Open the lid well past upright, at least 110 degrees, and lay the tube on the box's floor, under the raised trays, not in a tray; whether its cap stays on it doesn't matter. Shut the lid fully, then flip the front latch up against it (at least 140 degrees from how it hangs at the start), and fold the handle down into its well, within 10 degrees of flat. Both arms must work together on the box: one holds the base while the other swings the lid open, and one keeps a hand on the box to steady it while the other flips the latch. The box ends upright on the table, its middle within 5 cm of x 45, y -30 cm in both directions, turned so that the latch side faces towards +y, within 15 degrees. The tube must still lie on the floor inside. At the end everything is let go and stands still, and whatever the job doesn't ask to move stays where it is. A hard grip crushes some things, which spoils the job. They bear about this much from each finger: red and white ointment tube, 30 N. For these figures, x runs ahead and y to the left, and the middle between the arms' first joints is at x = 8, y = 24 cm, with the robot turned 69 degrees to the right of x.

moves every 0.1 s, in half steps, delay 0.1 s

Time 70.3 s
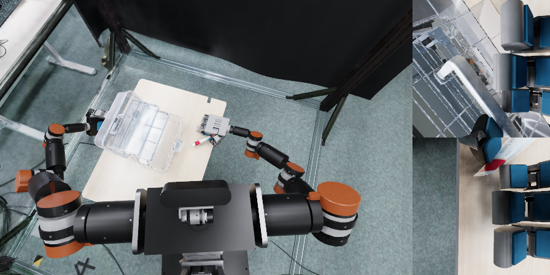C569 R501799362498600504563504422000e600753299 L380772373588472462531595501000e333735289

R510440500
R510418500
R508406501
R506398501
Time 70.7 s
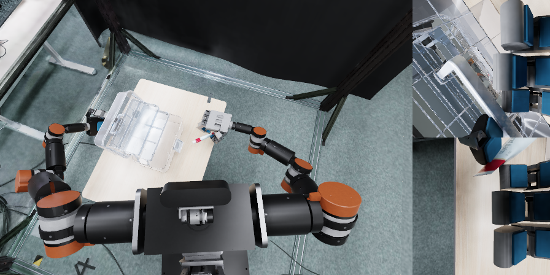C569 R503784361497600503563504422000e609750303 L380772373588472462531595501000e333735289

R504444502
R502490503
hold
hold
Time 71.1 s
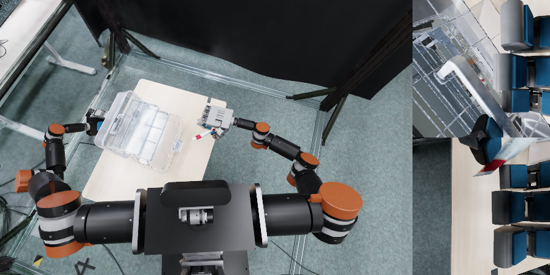C569 R503774361498600504563504422000e613745308 L380772373588472462531595501000e333735289

hold
R492494496506496501500e496500501
R470474487522484499500e483494508
R444452472540468497500e464482519
R426434458555454496500e452474526
R414428442566444495500e439466529
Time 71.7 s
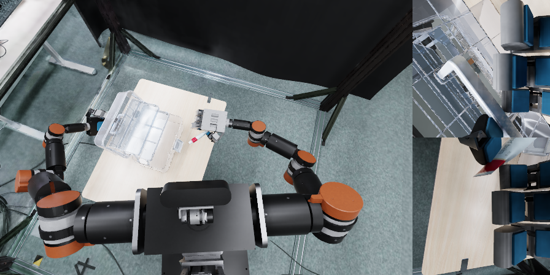C569 R495767357496596527576520439000e608743310 L380772373588472462531595501000e333735289

R411428429575438493500e433458528
R417436417577436492500e429452526
R428446414577434492500e430450520
R441460415573436490500e431450515
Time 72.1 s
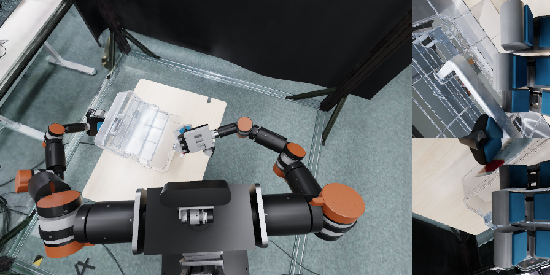C569 R477752340476566571594534500000e594734316 L380772373588472462531595501000e333735289

R455474424564444489500e439454509
R469486438553452490500e450460503
R481492454538464491500e463470501
R491496474521480494500e477482500
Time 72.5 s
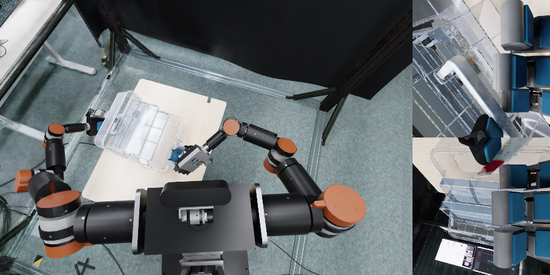C569 R468748325448534578585515551000e582725318 L380772374588472462531595501000e333735289

R496498491507494500500e493494500
hold
hold
hold
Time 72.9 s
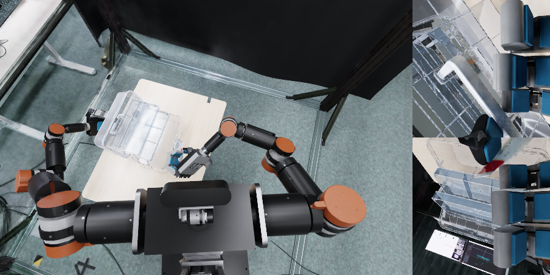C569 R467748323444529577582510556000e580723318 L380772374588472462531595501000e333735289

hold
L510500497499502498500
L521500494
L525500494500506500500
L525502494500510500500
L526498495500510500500
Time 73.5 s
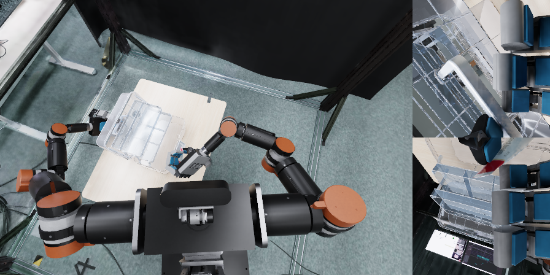C569 R467748323444529577582510556000e580723318 L384772372586471459531595499000e334736289

L518498497
L516500498500504500500
L524500495500508500500
L527500492502510499500
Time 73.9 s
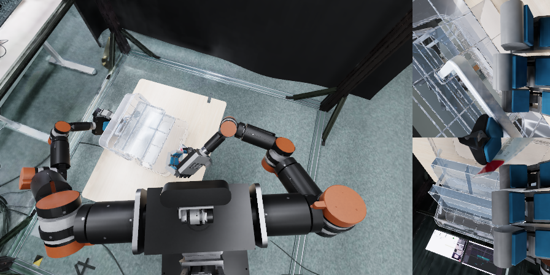C569 R467748323444529577582510556000e580723318 L389772371584471454531595497000e336736292

L525498494502508499500
L526500495500508500500
L526500495500510500500
L525498494500508500500
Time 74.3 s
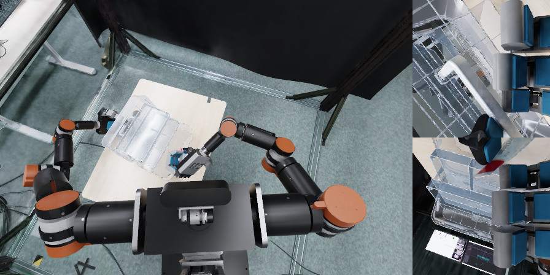C569 R467748323444529577582510556000e580723318 L394772370581471448531595496000e339736294

L527498492500508500500
L521500494500506500500
L519500496500506500500
L522500493500508500500
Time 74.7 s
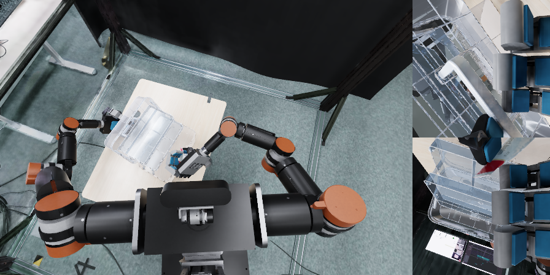C569 R467748323444529577582510556000e580723318 L399772369578471444531595494000e342736296

L524498495500508500500
L522500496500506500500
L519500496500506500500
L512500496
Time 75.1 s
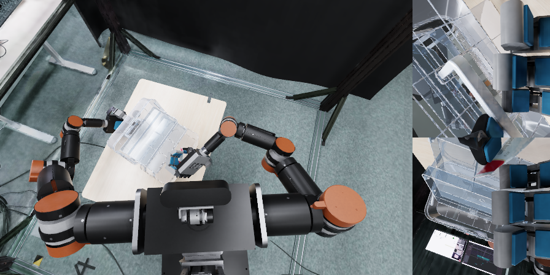C569 R467748323444529577582510556000e580723318 L404772367574471440530595492000e344736298

L510498497
L513500498500504500500
L514500495
L513498498500504500500
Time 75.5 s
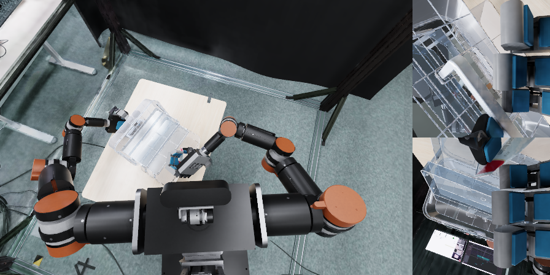C569 R467748323444529577582510556000e580723318 L407772367573471438530595491000e346736299

L510502497
L510498497500502500500
L509500496500504500500
L509500498
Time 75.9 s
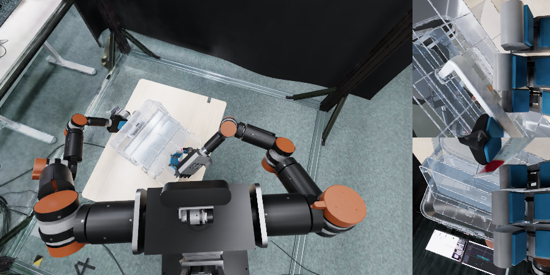C569 R467748323444529577582510556000e580723318 L409772366571471436530595491000e347735300

L507500500
L506500498500502500500
L506500498
L506500498
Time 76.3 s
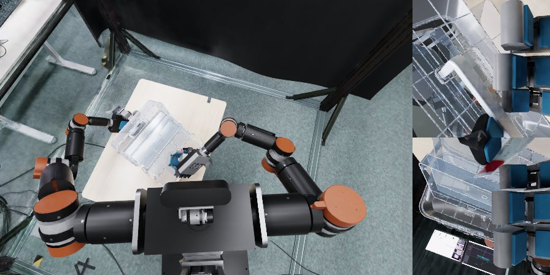C569 R467748323444529577582510556000e580723318 L411772366570471435530595490000e348735300

L506500498500502500500
L506500498
L504500499
L503500498500502500500
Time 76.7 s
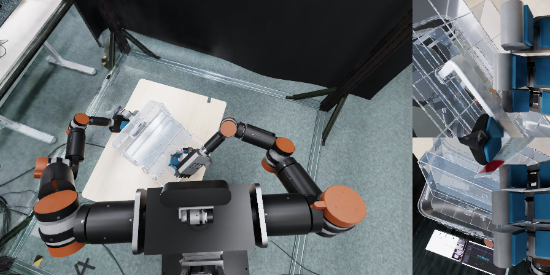C569 R467748323444529577582510556000e580723318 L412772365570471434530595490000e348735301

L505500496
L504500499
L504500499500502500500
L506500498
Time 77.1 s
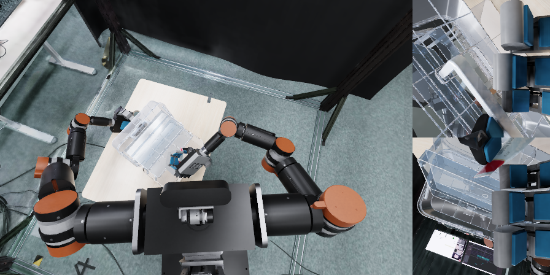C569 R467748323444529577582510556000e580723318 L413772365569471434530595490000e349736301

L504500499
L504500499500502500500
L504500499
hold
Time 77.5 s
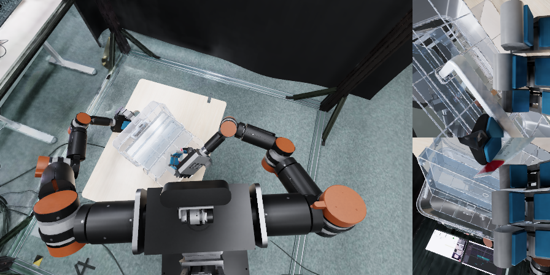C569 R467748323444529577582510556000e580723318 L414772365568471433529595489000e349735301

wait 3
R500512500
R501524502
R501528502
R500516500
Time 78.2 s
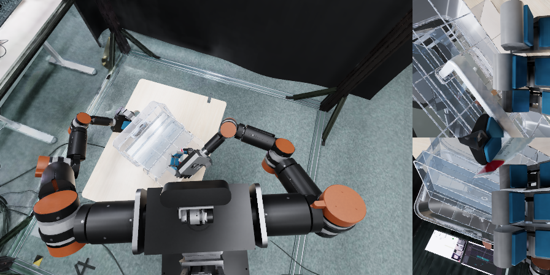C569 R467751323444529577582510556000e580725317 L414772365568471433529595489000e349735301

R502516499500502500500
R503524500
R504526499
R502516499
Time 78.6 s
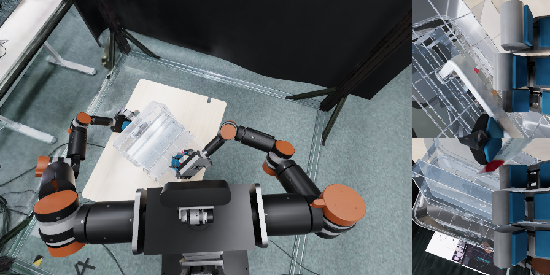C569 R468755323444529578583510555000e581728316 L414772365568471433529595489000e349735301

R502516499
R505524496
R505528496
R503516498
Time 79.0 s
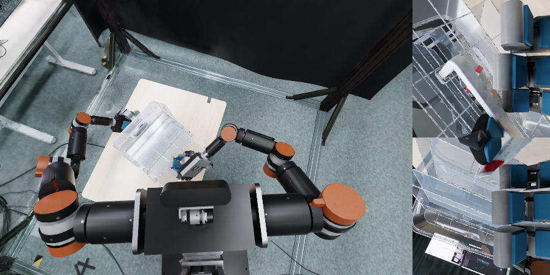C569 R468760322444529578583510555000e582730315 L414772365568471433529595489000e349735301

R502516499
R500524500
R500528500
R500516500
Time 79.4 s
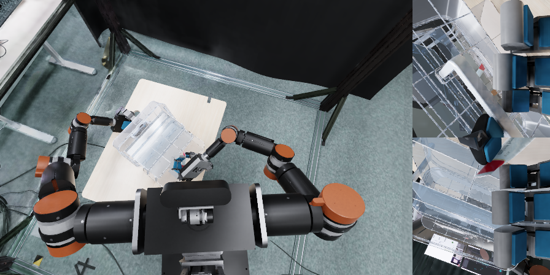C569 R468765322444529578583510555000e582733313 L414772365568471433529595489000e349735301

R502516499
R500524500
R500518500
R500514500
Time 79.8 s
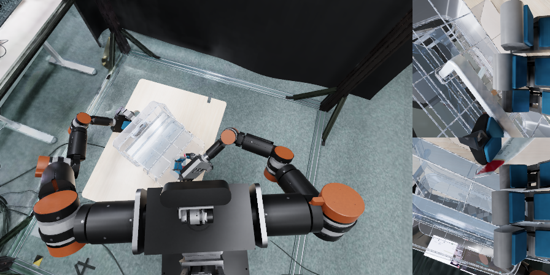C569 R469769322444529578583510555000e582735312 L414772365568471433529595489000e349735301

R500516500
R500514500
R500510500
R500506500500500500514
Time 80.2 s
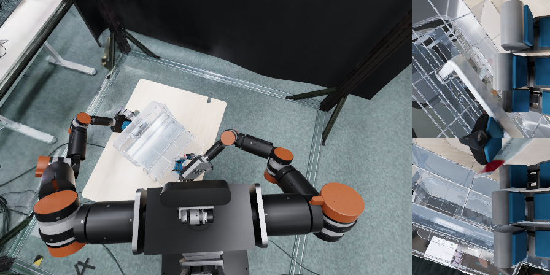C569 R469772322444529578583510555000e582736311 L414772365568471433529595489000e349735301

R500502500500500500509
R500500500500500500506
hold
R499500498500500500507
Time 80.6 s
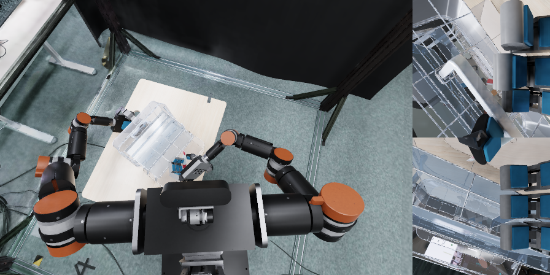C569 R469772322444529578583510555011e582737311 L414772365568471433529595489000e349735301

R499498498500500500506
R500498500500500500506
hold
R500496500
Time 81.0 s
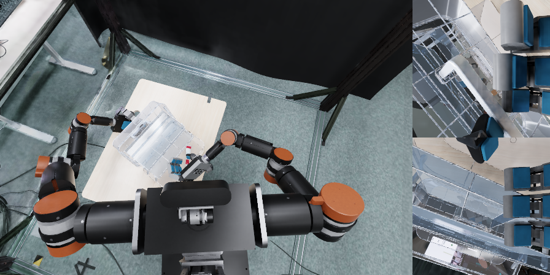C569 R469772322445529578583510555018e582736311 L414772365568471433529595489000e349735301

R500494500
R502486499
R503478498
R505456496500500500512
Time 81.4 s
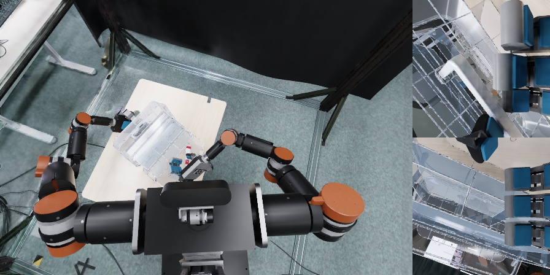C569 R469770322445529578583510555019e582735312 L414772365568471433529595489000e349735301

R506436495500500500512
R509424496503500500522
R511418494503500500519
R509418496500500500540
